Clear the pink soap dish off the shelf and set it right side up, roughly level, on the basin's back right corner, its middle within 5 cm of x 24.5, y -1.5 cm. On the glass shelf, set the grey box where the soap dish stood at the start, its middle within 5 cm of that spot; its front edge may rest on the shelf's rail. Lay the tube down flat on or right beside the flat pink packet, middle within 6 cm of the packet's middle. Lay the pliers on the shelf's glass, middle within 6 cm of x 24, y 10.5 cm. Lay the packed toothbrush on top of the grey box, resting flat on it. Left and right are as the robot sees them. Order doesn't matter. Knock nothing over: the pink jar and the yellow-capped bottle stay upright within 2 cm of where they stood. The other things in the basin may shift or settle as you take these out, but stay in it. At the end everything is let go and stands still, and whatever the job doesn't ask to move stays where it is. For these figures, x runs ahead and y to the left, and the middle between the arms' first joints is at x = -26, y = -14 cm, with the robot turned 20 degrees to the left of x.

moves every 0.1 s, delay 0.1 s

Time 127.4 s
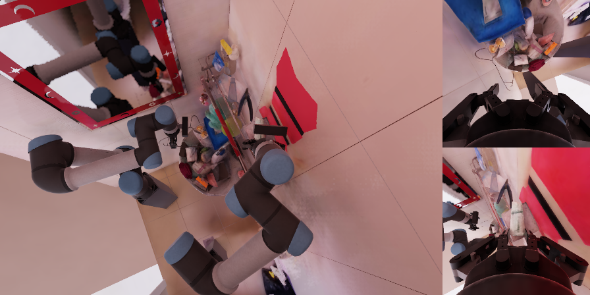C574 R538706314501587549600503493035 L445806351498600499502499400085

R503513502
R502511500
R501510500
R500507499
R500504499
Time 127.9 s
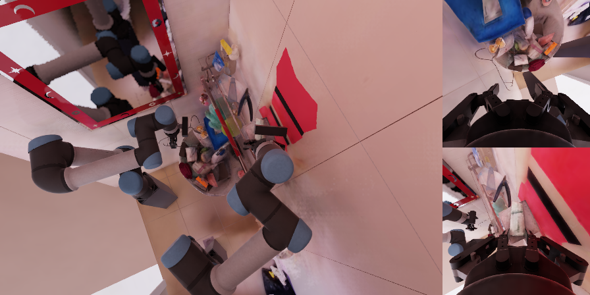C574 R538710315501587549600503493035 L445806351498600499502499400085

R500502499501500500515
R500500499501500500515
R500499499501500500515
R500498499501500499515
R500498499501500499512
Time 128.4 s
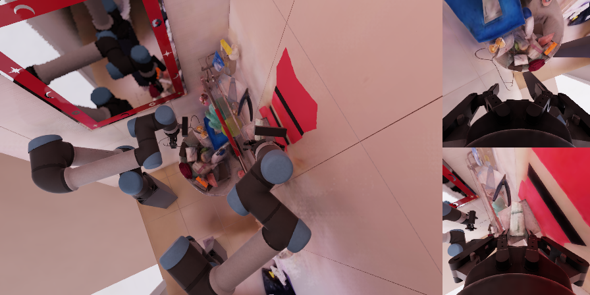C574 R538711315501587549600503493050 L445806351498600499502499400085

hold
hold
hold
hold
hold
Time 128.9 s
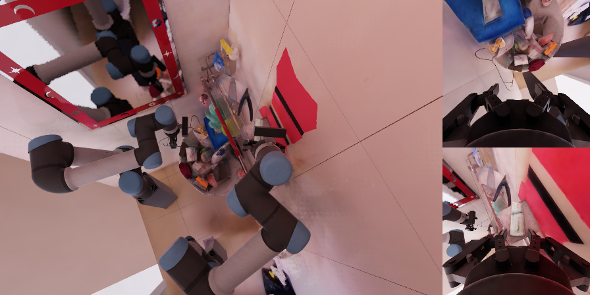C574 R538710315502587550600502493050 L445806351498600499502499400085

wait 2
R500496498
R500491495
R500486493
R500483492
R497483490499500501535
R495484488499500501535
R492485486500500501535
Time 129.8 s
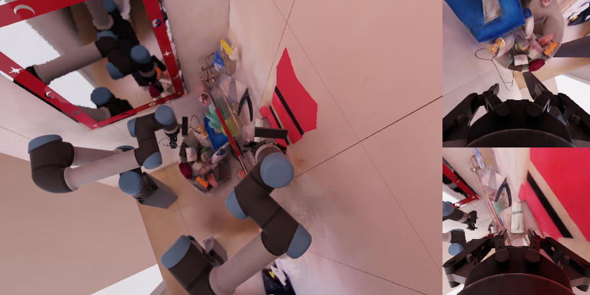C574 R538706312502587549600502493050 L445806351498600499502499400085

R491486485500500500535
R490487484500500500522
R489486483500500500509
R490488486
R493491490
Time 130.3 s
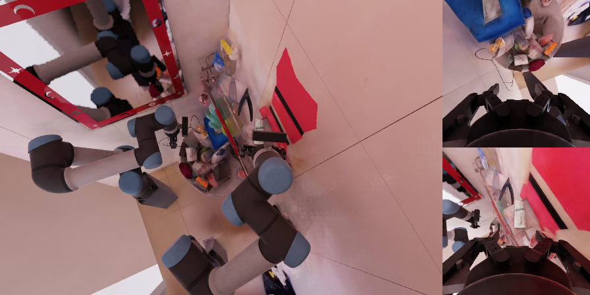C574 R535702308502587549600502492085 L445806351498600499502499400085

R495494493
R497496496
R498498498
R498499499
hold
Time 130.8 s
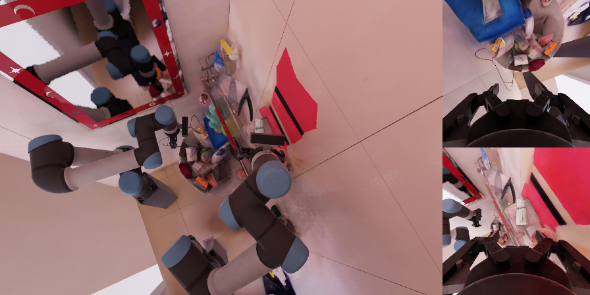C574 R534701306502587549600502492085 L445806351498600499502499400085

hold
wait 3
R499500498
R494499491502500500500
R487498481504501500500
R478499470506501499500
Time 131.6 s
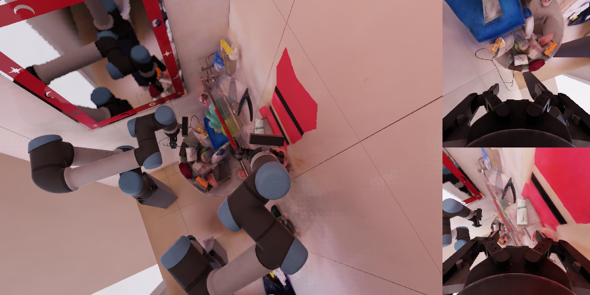C574 R533700305502587550600503492085 L445806351498600499502499400085

R469501459509502499500
R461507452510502498500
R455515448511502498500
R452523447512502497500
R452530451512502497500
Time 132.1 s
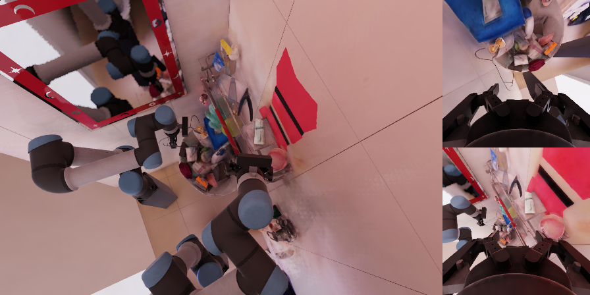C574 R522702292504581558600502491085 L445806351498600499502499400085

R455534457511502497500
R462534465509502497500
R471528474507502498500
R482520484504501499500
R490512491
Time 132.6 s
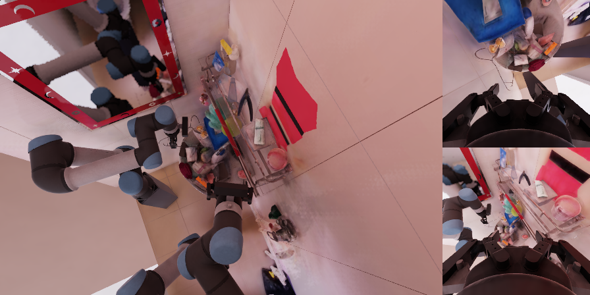C574 R510711281507575566599500489085 L445806351498600499502499400085

R495506496
R499503498
hold
hold
hold
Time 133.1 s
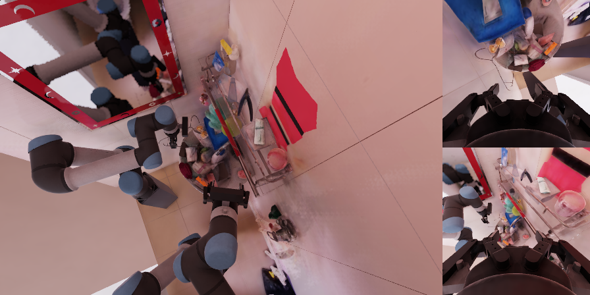C574 R509712279507575566599500489085 L445806351498600499502499400085

hold
hold
hold
hold
hold
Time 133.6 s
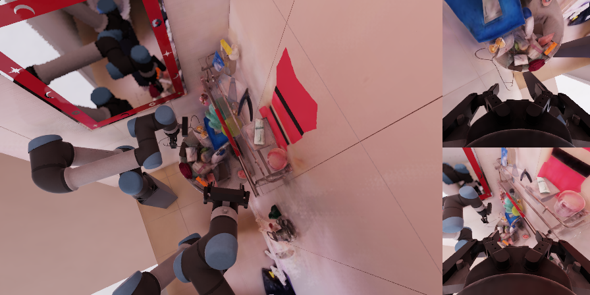C574 R509712279507575566599500489085 L445806351498600499502499400085

hold
hold
hold
hold
hold
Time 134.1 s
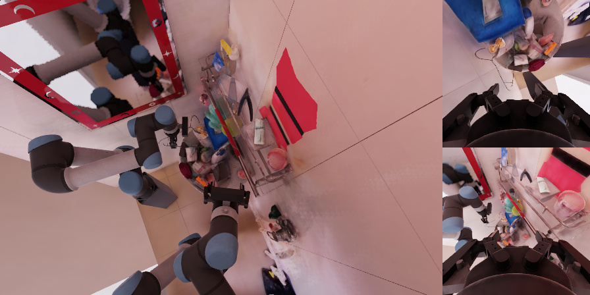C574 R509712279507575566599500489085 L445806351498600499502499400085

hold
hold
hold
hold
hold
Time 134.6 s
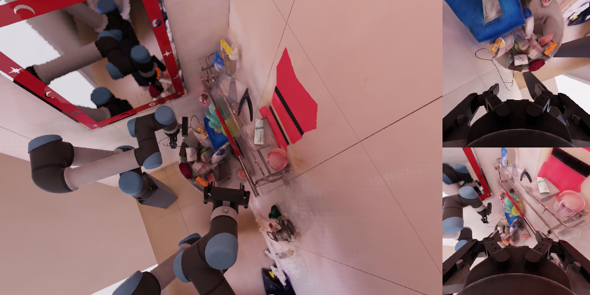C574 R509712279507575566599500489085 L445806351498600499502499400085

done
